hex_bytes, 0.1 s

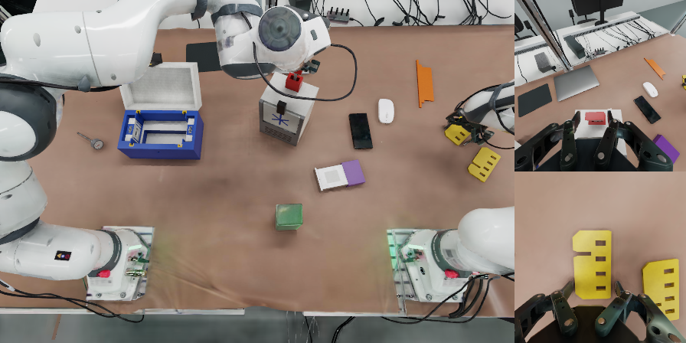R 759 929 449, 1 100 -2, 65 -2 -76, 85. L 102 621 537, 20 83 52, 91 3 -40, 56. Camera 933, -2 95 31, 100 2 0

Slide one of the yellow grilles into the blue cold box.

7FC8027FB800800800000800800800800800800561
